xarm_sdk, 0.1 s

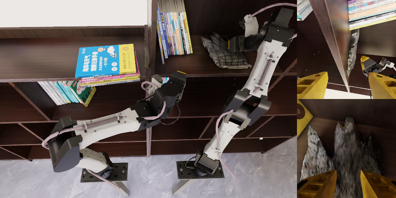R 446 -377 68, 76 20 -61, 23 -97 -2, 31. L 276 -118 24, 86 -49 -15, 15 -5 99, 52. Camera -166 19 549, 56 -1 -83, -3 -100 0
right.set_servo_cartesian([445.6, -377.4, 68.4, -177.9, -52.1, 11.9])
right.set_gripper_position(276)
left.set_servo_cartesian([275.9, -118.2, 24.0, 98.8, 1.6, 60.4])
left.set_gripper_position(467)

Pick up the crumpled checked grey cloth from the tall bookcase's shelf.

right.set_servo_cartesian([455.9, -377.2, 53.9, -178.8, -52.4, 12.5])
right.set_gripper_position(267)
left.set_servo_cartesian([275.8, -118.1, 24.2, 98.8, 1.7, 60.4])
left.set_gripper_position(459)
